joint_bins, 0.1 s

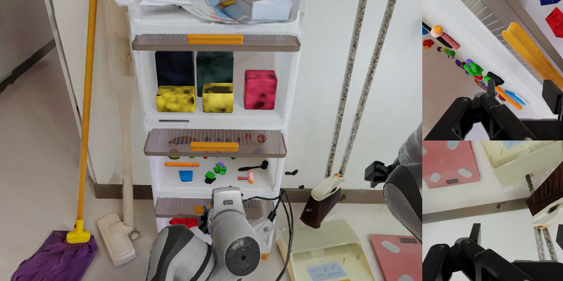R joints 7 -74 3 -153 -8 107 22, 285 -376 406, 48 -12 -87, 25 97 0, 89. L joints 19 -82 -81 -149 -41 148 -85, 370 42 270, 88 16 -45, -43 69 -58, 61. Camera -322 33 947, 83 2 -56, 3 -100 0

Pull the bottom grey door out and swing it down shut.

128 128 128 128 128 128 128 255 128 128 129 131 129 122 113 174
